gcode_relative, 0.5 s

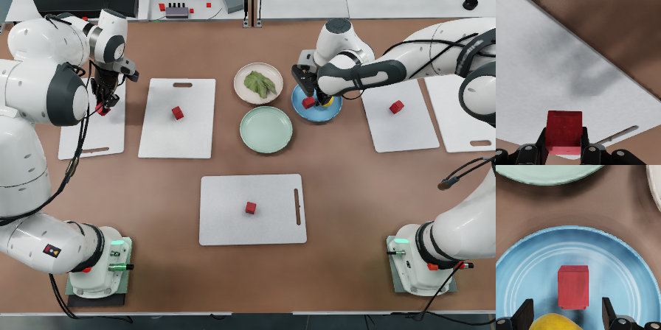R 560 -225 55, 0 1 -100, 89 46 0, 67. L 514 583 73, -46 41 -79, -68 -73 1, 32. Camera -92 26 1038, 36 1 -93, -1 -100 -1

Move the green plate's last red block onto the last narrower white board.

T1 G91 G1 X0.0 Y0.0 Z0.0 A0.0 B0.0 C0.0 S67.5
T2 G91 G1 X5.3 Y25.8 Z-15.4 A2.7 B2.5 C-2.6 S0.0
